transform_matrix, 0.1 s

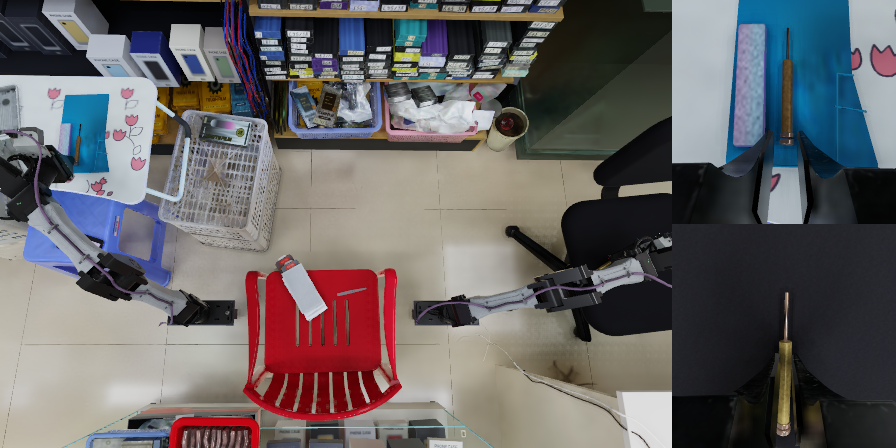R 166 -928 530, 33 -52 -79, -84 -54 1, 9. L 407 710 726, 87 6 -48, 6 -100 -1, 19. Camera -16 -5 1738, 23 -2 -97, 0 -100 2
right matrix: 0.433 -0.840 0.327 0.166 -0.657 -0.543 -0.524 -0.928 0.618 0.012 -0.786 0.530; gripper: 0.009
left matrix: 0.485 0.061 0.873 0.407 0.019 -0.998 0.059 0.710 0.874 -0.012 -0.485 0.726; gripper: 0.019

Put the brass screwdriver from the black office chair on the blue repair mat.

right matrix: 0.437 -0.839 0.323 0.165 -0.670 -0.544 -0.506 -0.923 0.600 0.004 -0.800 0.526; gripper: 0.000
left matrix: 0.469 0.041 0.882 0.401 0.012 -0.999 0.040 0.705 0.883 -0.008 -0.469 0.742; gripper: 0.018
